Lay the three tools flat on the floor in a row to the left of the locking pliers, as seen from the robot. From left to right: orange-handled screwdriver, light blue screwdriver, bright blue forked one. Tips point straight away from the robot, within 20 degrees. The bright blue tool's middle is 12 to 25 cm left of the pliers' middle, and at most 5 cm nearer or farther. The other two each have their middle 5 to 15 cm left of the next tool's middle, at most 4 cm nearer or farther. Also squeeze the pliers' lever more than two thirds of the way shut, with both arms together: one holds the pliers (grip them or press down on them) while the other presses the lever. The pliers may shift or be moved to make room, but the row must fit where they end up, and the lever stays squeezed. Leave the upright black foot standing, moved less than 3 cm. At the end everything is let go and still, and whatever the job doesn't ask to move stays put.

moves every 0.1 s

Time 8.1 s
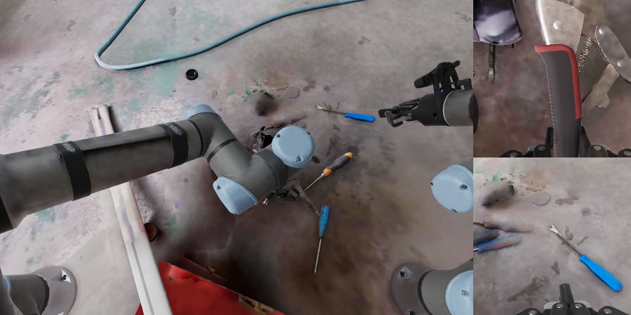C567 R602648347467582546585504553000 L526681298500600499584500446026

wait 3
R500501501 L504499506
R499502501500499500500 L509496512
R498504502 L519491525
R496505502501498500500 L528489537
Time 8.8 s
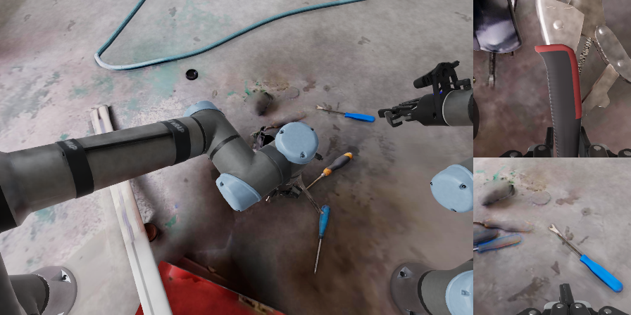C567 R601649347467582546584504553000 L529679300500600500584500446026

R494508503 L541487554
R493511503501497500500 L551486567
R490516504501496501500 L558489578
R488520505502495501500 L562492585
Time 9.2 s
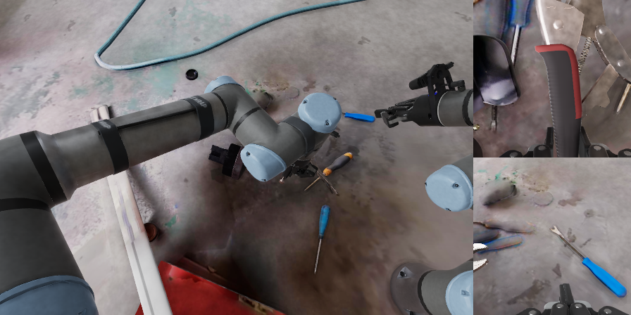C567 R600651348466582546583504555000 L541675315500600500584500446026

R484525507502493501500 L551496594
R481530508503492501500 L539500600
R477536510503491501500 L513502604
R474540511504490502500 L491504606
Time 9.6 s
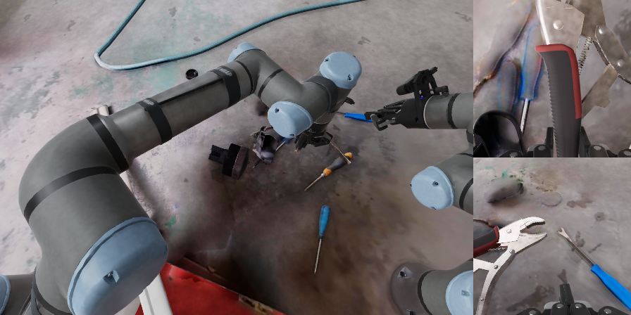C567 R595657350462580546580503560000 L551674339500600500584500446026

R468549514505488502500 L474513600
R463557517506486503500 L464523595
R463558517506486503500 L467535573
R464556516506487503500 L474545554
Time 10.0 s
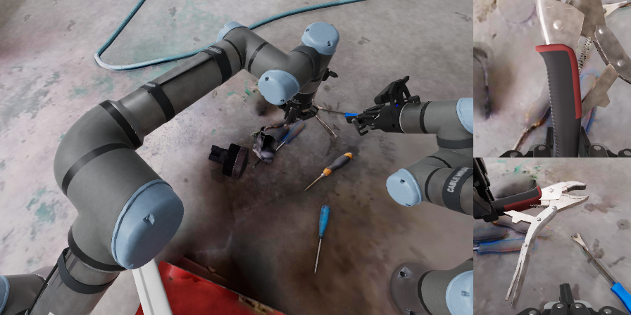C567 R587670354455577545573502569000 L545678361500600500584500446026

R472544512505490502500 L482544534
R478533509504492502500 L490540520
R485522506503495501500 L494534510
R490515504502496501500 L496530505
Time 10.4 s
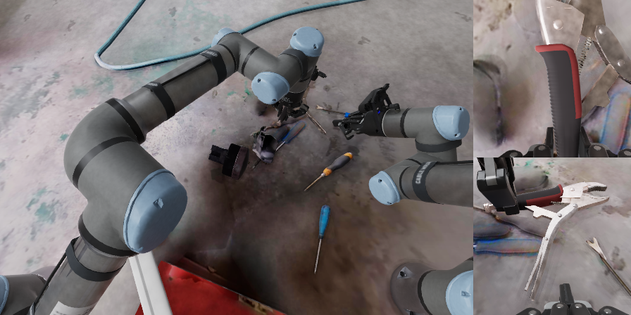C567 R581679357451575544568501574000 L542686367500600500584500446026

R494509502 L497522502
R497505501 L498516501
R498503500 L498511501
L498508501
